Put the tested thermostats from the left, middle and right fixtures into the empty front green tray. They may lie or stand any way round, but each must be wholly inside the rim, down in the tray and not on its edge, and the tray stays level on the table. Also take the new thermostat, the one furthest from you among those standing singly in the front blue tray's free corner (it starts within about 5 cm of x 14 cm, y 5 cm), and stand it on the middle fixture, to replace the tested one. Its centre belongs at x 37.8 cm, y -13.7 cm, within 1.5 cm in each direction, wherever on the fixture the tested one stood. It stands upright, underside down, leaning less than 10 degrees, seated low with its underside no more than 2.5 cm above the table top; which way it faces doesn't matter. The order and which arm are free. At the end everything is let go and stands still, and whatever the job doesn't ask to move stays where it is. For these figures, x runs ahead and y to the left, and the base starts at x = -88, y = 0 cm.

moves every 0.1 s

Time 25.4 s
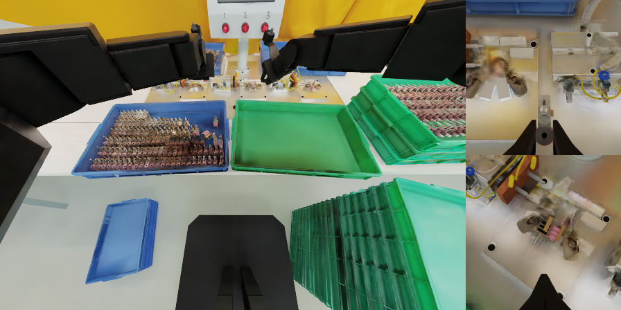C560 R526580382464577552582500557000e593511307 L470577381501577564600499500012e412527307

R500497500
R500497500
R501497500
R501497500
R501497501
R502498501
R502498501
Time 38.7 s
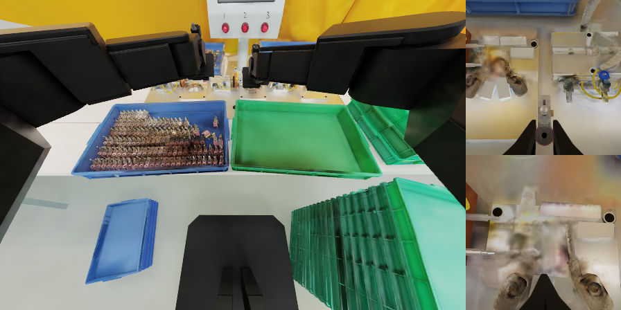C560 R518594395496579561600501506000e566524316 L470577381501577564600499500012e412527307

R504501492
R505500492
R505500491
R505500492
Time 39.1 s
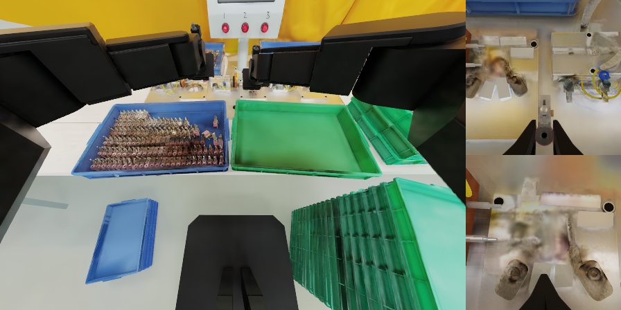C560 R518594392496579561600501506000e568524316 L470577381501577564600499500012e412527307

R505500495
R505500497
R505501498
R505500498
R505500499
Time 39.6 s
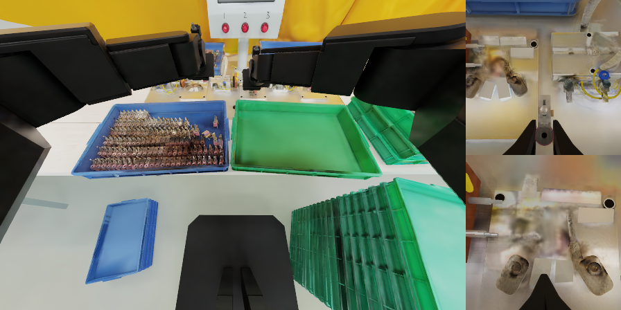C560 R518594391496579561600501506000e569524315 L470577381501577564600499500012e412527307

R505500499
R505500500
R505500500
R504500500
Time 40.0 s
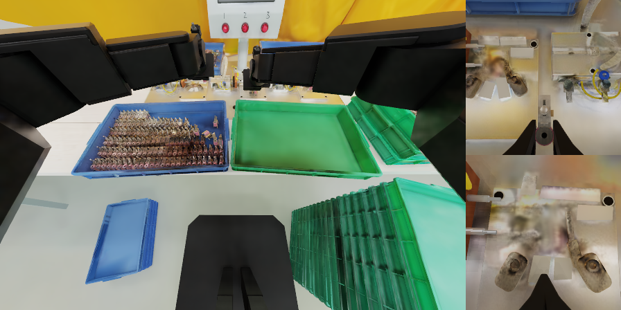C560 R519594391495580560600502506000e569524315 L470577381501577564600499500012e412527307

R503500501
R503500501
R503500501
R502500501
R502500501
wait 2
R501492501
R500483503
R500480501497501499514
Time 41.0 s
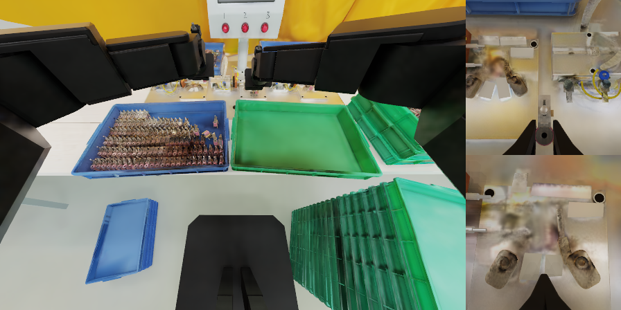C560 R521593390497582557600500504001e570522315 L470577381501577564600499500012e412527307

R496477500495501500509
R493479498493500500519
R493486496490500500511
R491490494489500500521
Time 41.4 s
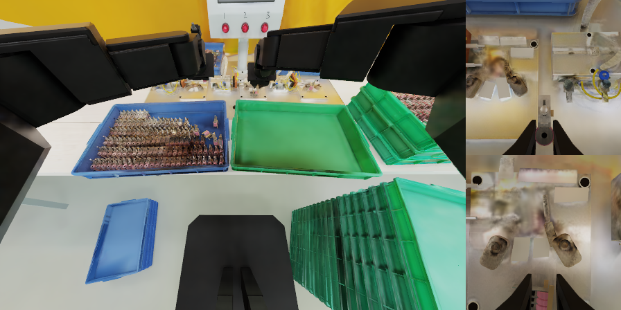C560 R523590387499590543600500502022e569517315 L470577381501577564600499500012e412527307

R489489495490500500515
R490489499495500500508
R491488501496500500514
R490491497493500501513
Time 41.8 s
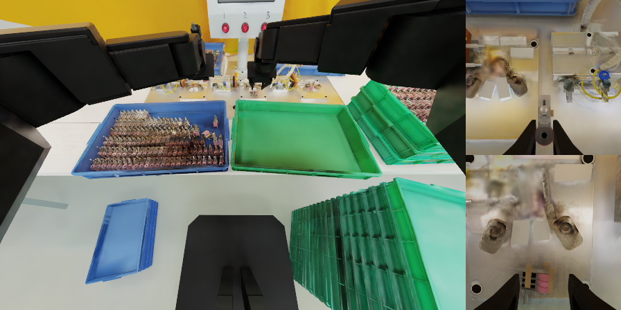C560 R523590384500595530600500500041e566514316 L470577381501577564600499500012e412527307

R489490498494500501508
R490489499495500501509
R491490499494499500509
R491491501498499500506
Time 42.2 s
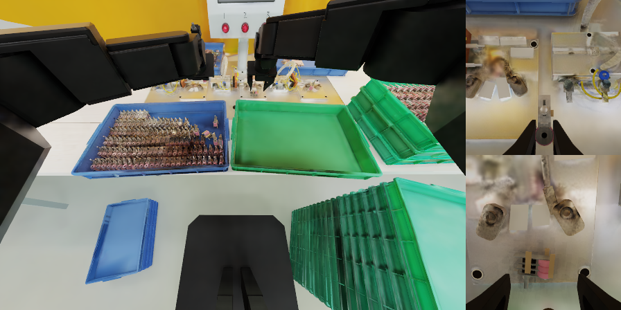C560 R523589382500598519600500499053e563513316 L470577381501577564600499500012e412527307

R490491504e495500500
R489491502
R488494501
R490496500
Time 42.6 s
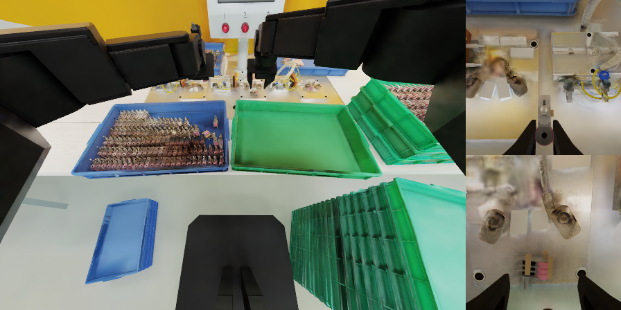C560 R523588383501598521600499498053e563513316 L470577381501577564600499500012e412527307

R490496500
R491497500
R493498500
R496499500
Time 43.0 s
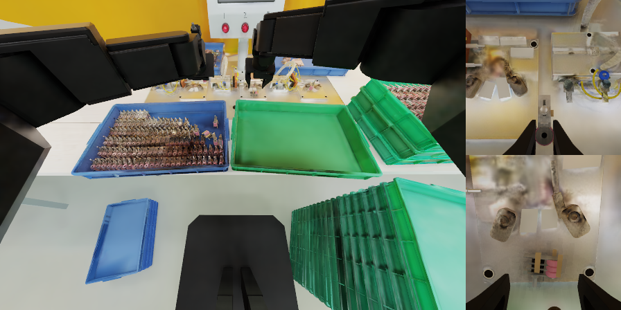C560 R521587382500598521600500499053e562513316 L470577381501577564600499500012e412527307

hold
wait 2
R500503500498502500500
R499506500497504500500
R499509501496506500500
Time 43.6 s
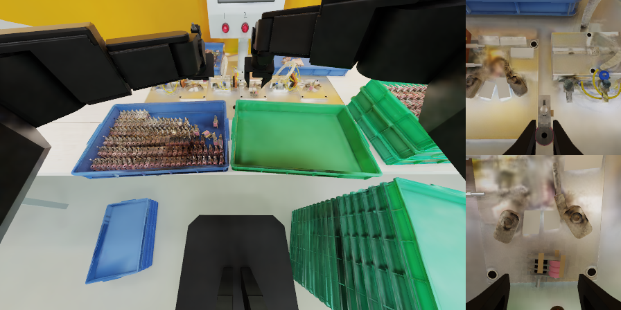C560 R520587383501598519600500497053e560513316 L470577381501577564600499500012e412527307

R500514499495506501500
R501517499496505501500
R502516498496504500500
R501513498497504500500
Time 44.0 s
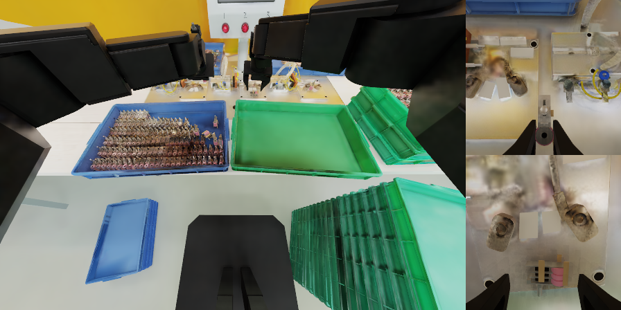C560 R520591383501599515600500492053e557516316 L470577381501577564600499500012e412527307

R501512499498502500500
R501513498
R502515498e502513501
R501512497e502511500
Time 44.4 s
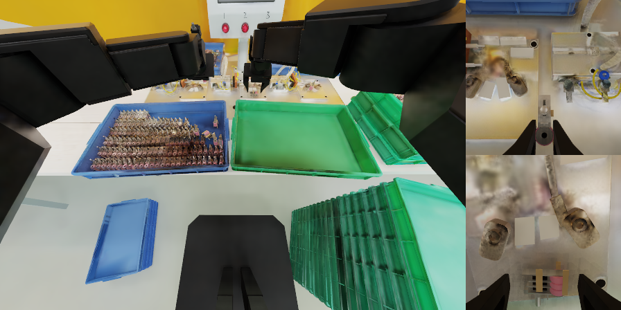C560 R520593383502599515600499491053e556518317 L470577381501577564600499500012e412527307

R499510496
R500505498
R501504498
R501503498
R500504498
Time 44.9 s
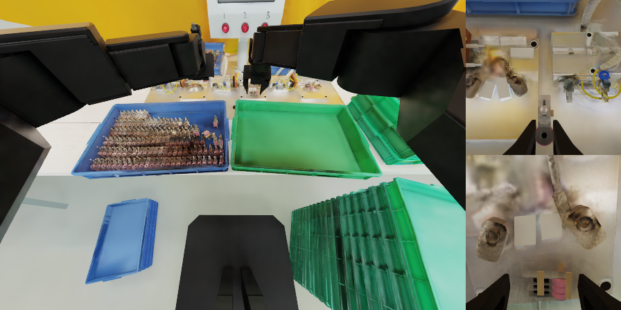C560 R520595383502599514600500491053e557519317 L470577381501577564600499500012e412527307

R500504498
R501503499
R501503499
hold
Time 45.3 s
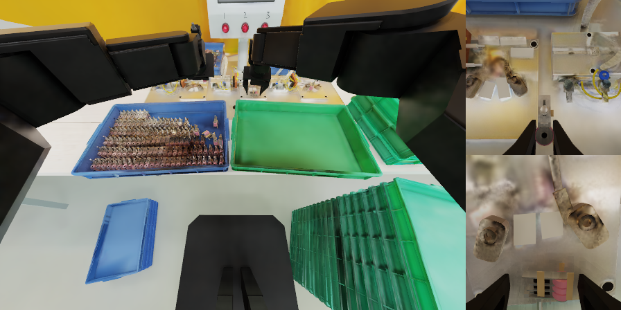C560 R520595383502599514600500490053e557520317 L470577381501577564600499500012e412527307

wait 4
R501501499
R501501500500501501460
R500501499500500501460
R500500499500500500460
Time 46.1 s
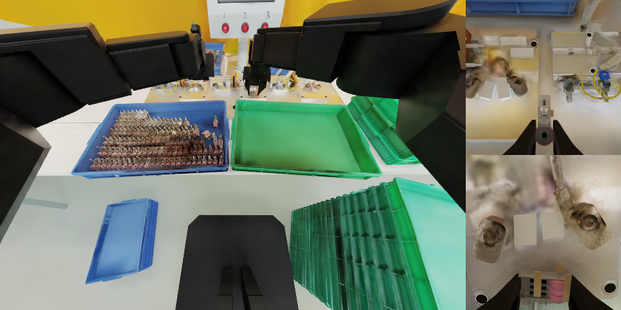C560 R520596383501599514600500490035e557520317 L470577381501577564600499500012e412527307

R501500500500500500465
R501500500500500500465
R501500500500500500465
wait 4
R500499500
R500498500
R500497500
R500496500
R500495501
R500495501
R500495501
R500495501
R500495501
R500495502
R500496501
R500496501
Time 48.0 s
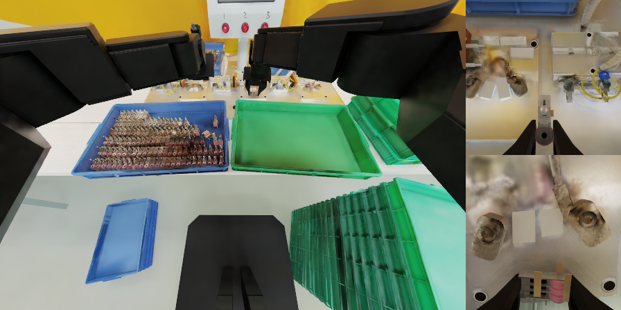C560 R520596382501599513600500490035e557520317 L470577381501577564600499500012e412527307

R499496502
R500496502
R500496502
R500497502
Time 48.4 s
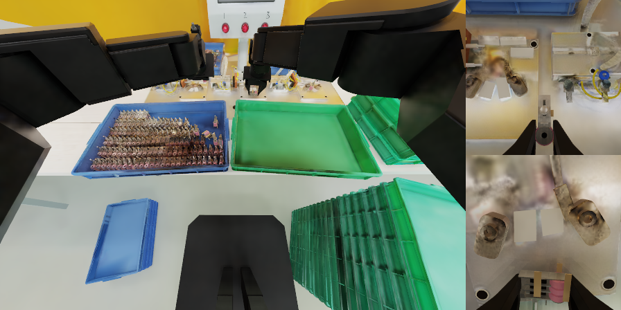C560 R520595382501599513600500490035e557520317 L470577381501577564600499500012e412527307

R500498501
hold
hold
R500489500 L506500495500502501490
R500478500 L512501491500503501490
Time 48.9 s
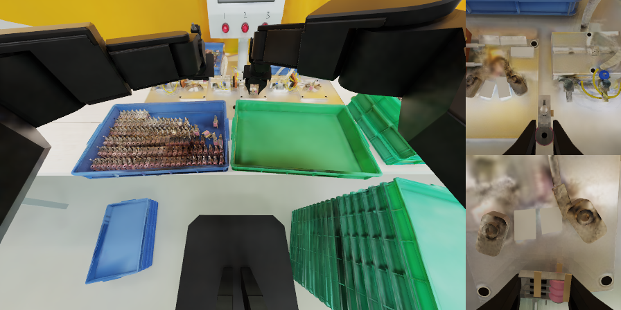C560 R520593382501599513599500490035e557518316 L470577380501577564600500500012e412527307

R500467501 L524501482500506500490
R502465500 L532501476500508500490
R502480499 L529501481500507500490
R510489490 L531502480500508500490
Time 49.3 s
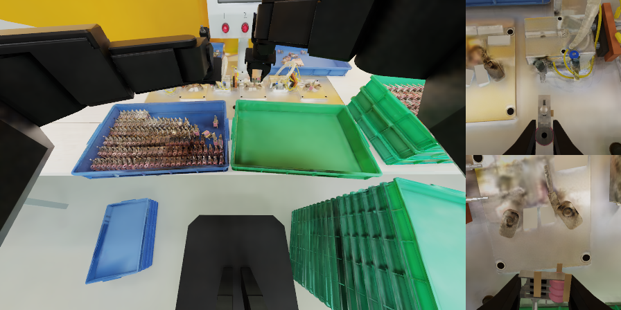C560 R521581382501599515599500490035e560510316 L478576374505576564600499494012e414527307

R518493480499499500490 L530503478500507500490
R517492482 L528503479500507500490
R518494482501497500490 L530504478500508500490
R519500476501496500490 L529504478500507501490
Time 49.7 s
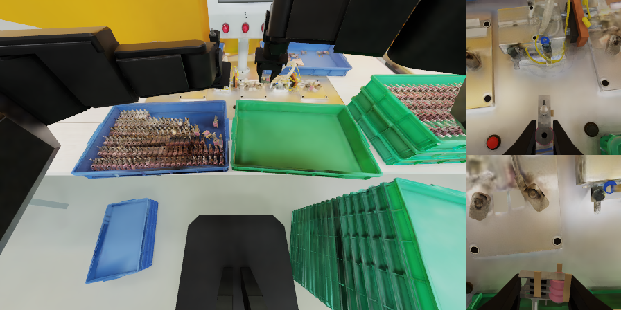C560 R529579376502599516600499490035e572508313 L486576367508576565599500487012e417527309

R520504472499496501490 L530505477499508500490
R524502474 L532504476499509500490
R522500474500497501490 L530504476500508500490
R520499474500497501490 L529504477500507500490
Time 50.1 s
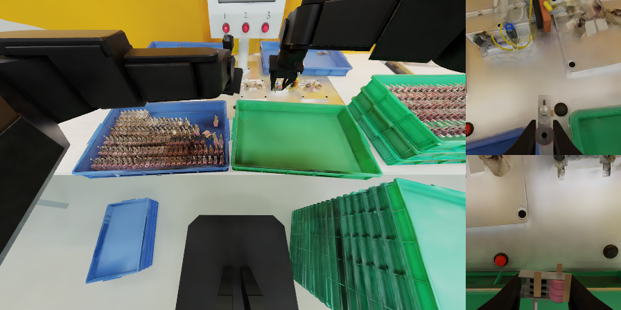C560 R540580367502599516600499493035e586507309 L495577360513576564598500479012e421528311

R522500474 L530505476499507500490
R522501473500497501490 L530505476499508500490
R521500475500497501490 L529504477500508500490
R523500474500497500490 L528504476500507501490
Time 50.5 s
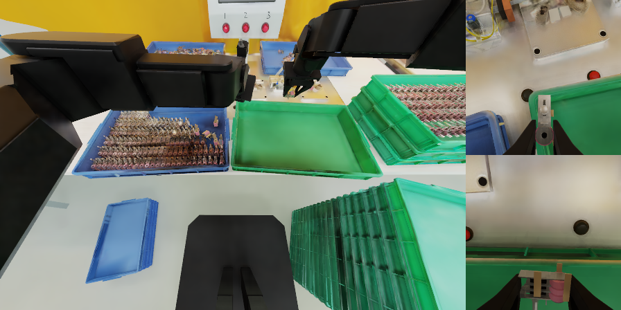C560 R550580358500599516600500495035e599506303 L504577353518576563596500472012e427528313

R524500474 L529504475500507501490
R523500475501498500490 L529503476500508500490
R526502476501498500490 L528505477499508500490
R526503474500497500490 L525509478499506500490
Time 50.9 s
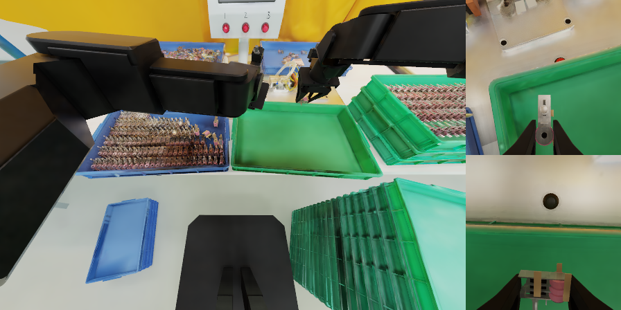C560 R559580349500598518600501496035e610506295 L513578346522576561594501465012e434529314

R525502476 L525511479500506500490
R525504476501498499490 L522514480500506500490
R524507475501497499490 L518518483499504500490
R520508477 L514517486499503500490
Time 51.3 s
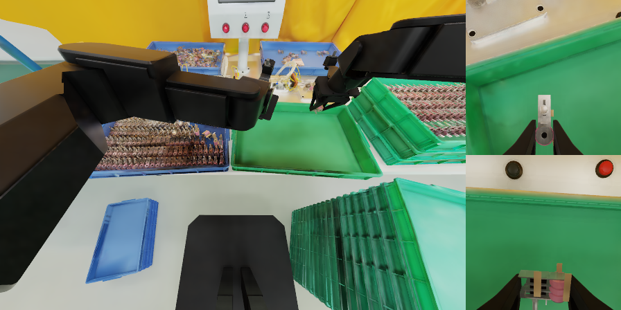C560 R570581341500598519600500498035e619506286 L520583340525576560592501461012e439533315

R517515482 L512520488
R512520487 L510520492
R508519487 L507518492
R506524487 L505513496
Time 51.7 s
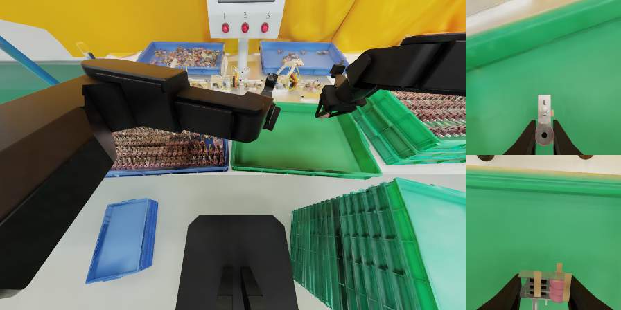C560 R574585338500598521600500499035e623508282 L522588337527576560591500459012e442539315

R503523491 L504509499
R504523491 L504510497
R505520492 L505510496
R504517494 L505508497
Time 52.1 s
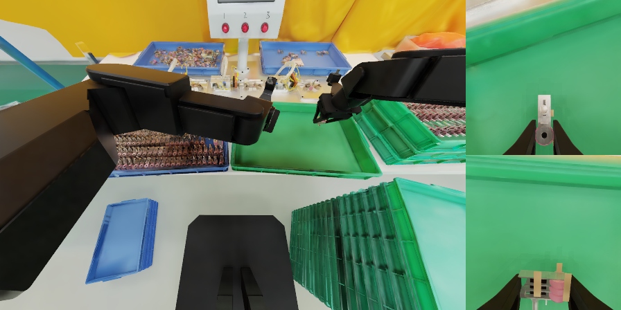C560 R575590336500598520600500499035e624511282 L523591337526576560591500460012e442540314

R503516495 L505507498
R504516494 L504508497
R504515495 L504507497
R505514495 L504508497
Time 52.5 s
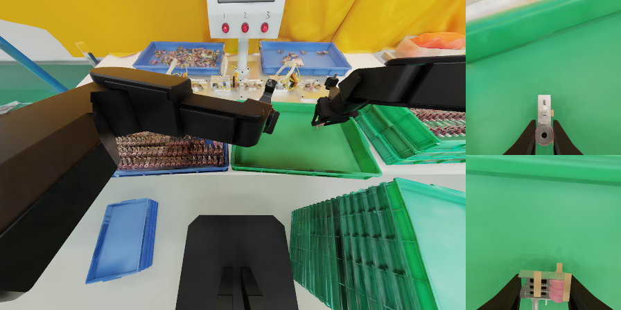C560 R575593336499598520600501500035e624512283 L523592337526576560592500460012e443542314

R505515495 L504507497
R504513495 L504506497
R504510495 L504504497
R503508496499500500519 L504503498500501500530
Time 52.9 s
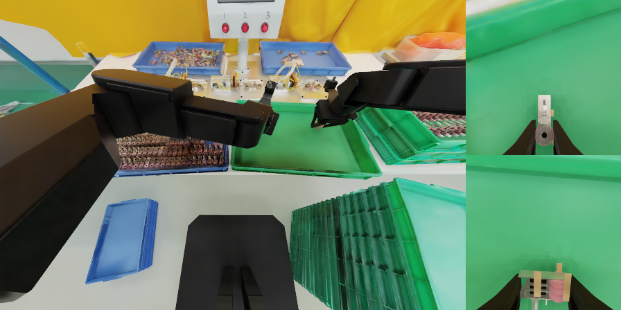C560 R575595336499598520600501500035e624513283 L523593337526576560592500460015e443543314

R503507497499500500519 L504503498500501500530
R504507496499500500518 L503503498500501500525
R503507496 L503503498499501500506
R503506497 L502501499
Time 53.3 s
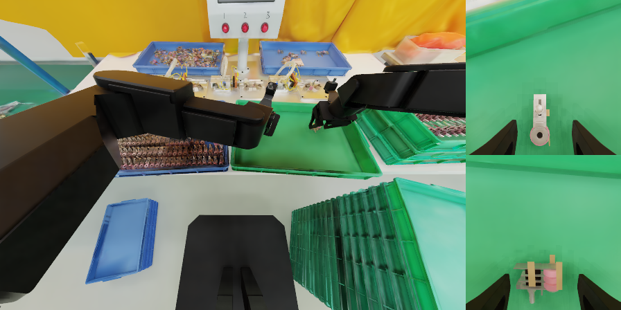C560 R576596335499598520600501500053e625514282 L524594337527576560591500459041e443543314

R501503499
hold
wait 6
R500490498 L499493499
R500479497 L499486498
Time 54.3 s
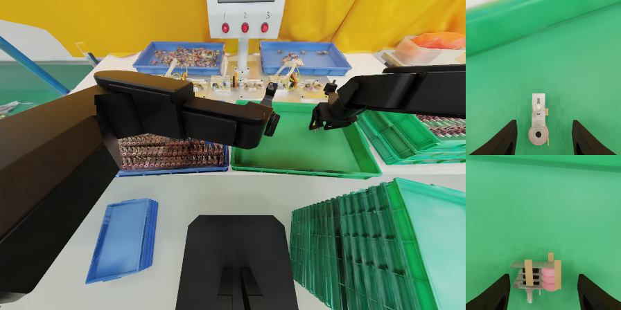C560 R576596334499598518600501500053e625513281 L524594336526577559591500459042e443542314

R500459498 L499471497
R498442501503500500500 L499457496
R499452518507503500500 L493457497503501499500
R500471531509506500500 L484468496502499499500
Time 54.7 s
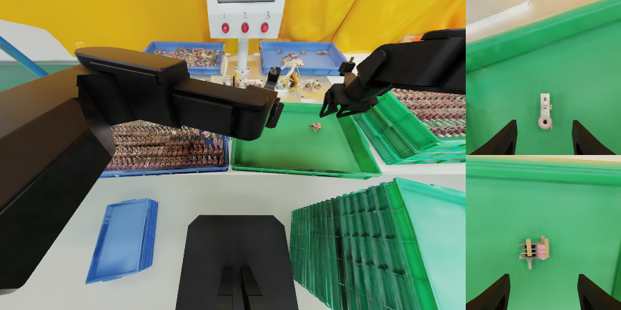C560 R578581336501598521600499496053e626506279 L522583335525576559592501460042e442534315

R502486531506508500500 L480480496
R498492535506507500492 L473489501500497500500
R499497537507508500492 L469494503500496500500
R500502536506508500495 L467499502499496500500
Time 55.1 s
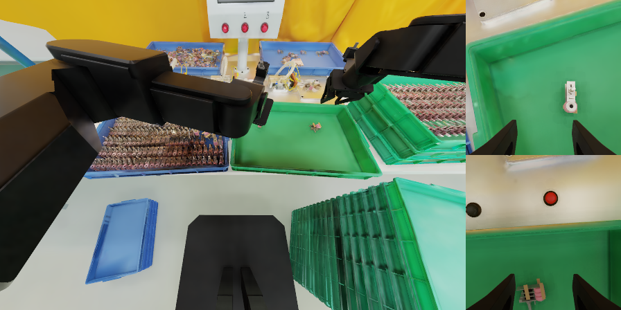C560 R580579349506595531599499485044e622507284 L513580335523577560593501463042e435532314

R501502536505508500500 L467500501499495500500
R501501538506509500500 L468501500500495500500
R500500538506509500500 L470503498499496500500
R500502537505509500492 L468505498499496500495
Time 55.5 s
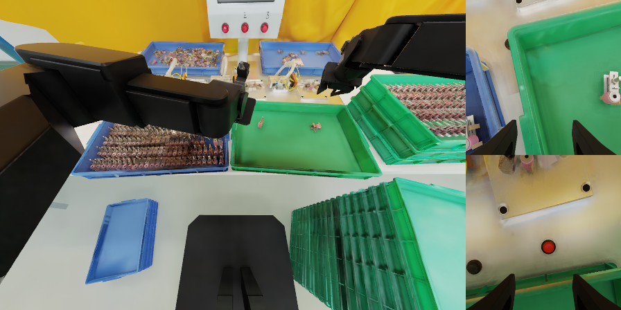C560 R582580364511592538596499473043e616510290 L501581335518578560595501469041e425532312

R501501538506509499492 L468503500499496500495
R501501537506509499495 L469503499499496500500
R500501533505508499500 L473502500499497499500
R500500528504507499500 L479502498499498499500
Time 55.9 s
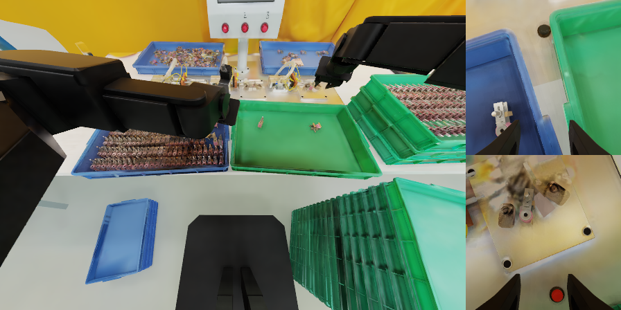C560 R584581377518589543592499462036e610514297 L491583336515579560596501474037e417533308

R499499523504505500500 L482500499500497500500
R498499519503504500500 L486499499
R498500515502503500500 L489500499
R495499513502502500495 L488500499500498500500
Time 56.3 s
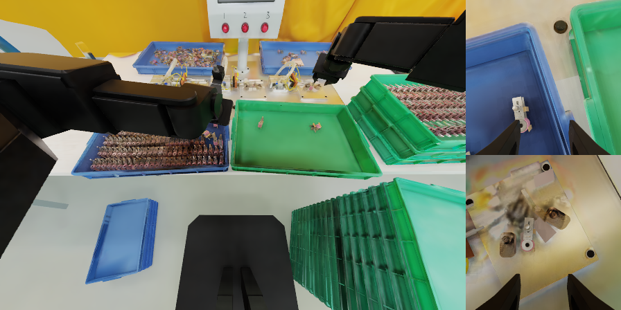C560 R586582383522587545590500456035e605516300 L487584336514579560597501476037e413533306

R495498511502502500495 L490501498
R495498510 L491500498e491506494
R494499510502501500500 L490500499e489506493
R495499510502501500500 L490502497499498499500
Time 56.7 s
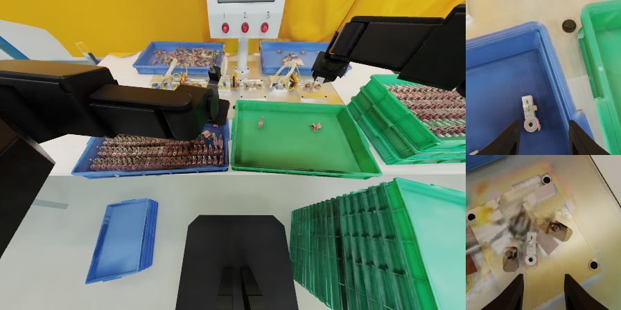C560 R586582386524585546589500454031e603516302 L484584336513579560597501477037e411535305

R494500509501501500500 L491500498
R494498506 L493499498
R493497504 L494498499
R493498502 L497498499
